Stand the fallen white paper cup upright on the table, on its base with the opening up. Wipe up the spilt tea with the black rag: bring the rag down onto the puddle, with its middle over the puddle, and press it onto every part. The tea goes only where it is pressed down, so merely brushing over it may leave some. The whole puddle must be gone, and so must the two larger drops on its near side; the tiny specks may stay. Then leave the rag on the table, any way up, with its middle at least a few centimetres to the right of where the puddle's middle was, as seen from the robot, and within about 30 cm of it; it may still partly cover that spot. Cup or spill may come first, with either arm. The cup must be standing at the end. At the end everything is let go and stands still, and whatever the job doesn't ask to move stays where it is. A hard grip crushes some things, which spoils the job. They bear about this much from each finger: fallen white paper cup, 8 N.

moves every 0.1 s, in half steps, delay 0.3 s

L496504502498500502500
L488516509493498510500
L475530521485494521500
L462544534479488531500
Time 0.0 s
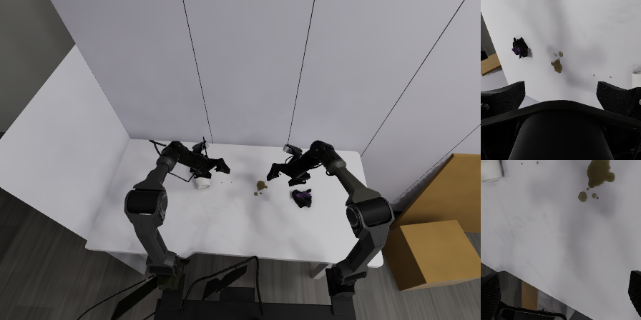C555 R524719377450586496586551504100 L469726387567574504427565519100

L450556541476484539500
L438562545474478547500
L428564552476474551500
L423560556481470555500
L425554556485470553500
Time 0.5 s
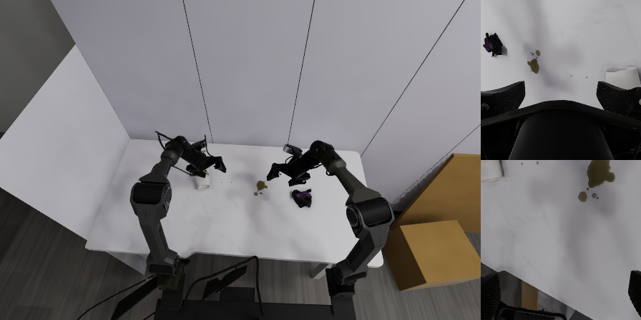C555 R524719377450586496586551504100 L462734393552586500415552507100

L430544549490470549500
L444530539494474538500
L461516526497482526500
L481504513499492514500
L494498504500496506500
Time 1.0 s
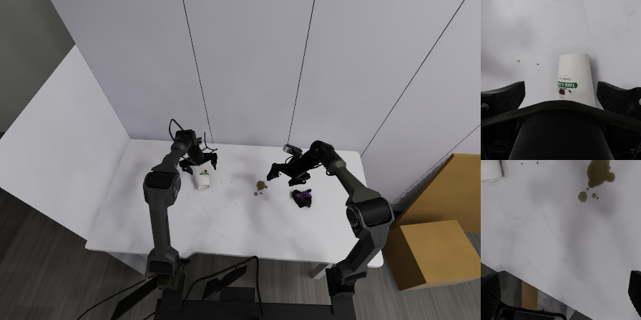C555 R524719377450586496586551504100 L447746404519598496403518484100

L500494500
L502494500
L502494500
L502494500
L502494500
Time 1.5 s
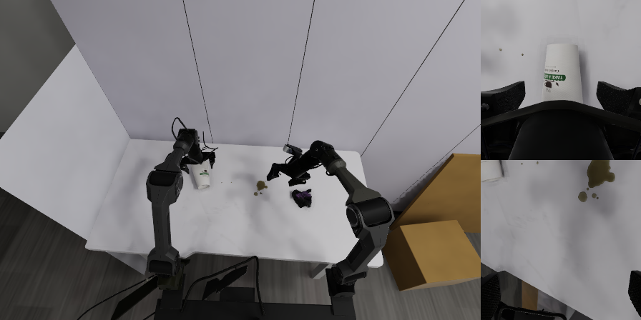C555 R524719377450586496586551504100 L444748407511599496403510478100

L500494500
hold
hold
hold
L498528504496500500495
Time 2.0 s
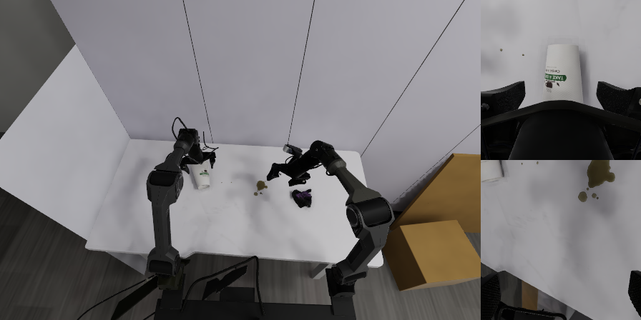C555 R524719377450586496586551504100 L444748406511599496403510478100

L494558506490500502495
L494562506490500502495
L492572506490500500495
L493576510490498500500
L493568512492498500500
L494560510
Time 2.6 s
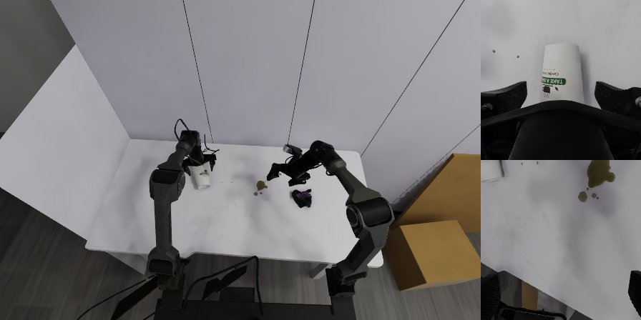C555 R524719377450586496586551504100 L444754407510599491403508478094

L494536508498500500495
L494518508500500500495
L494508506502500500495
L494506504502500500495
L494508504502500500495
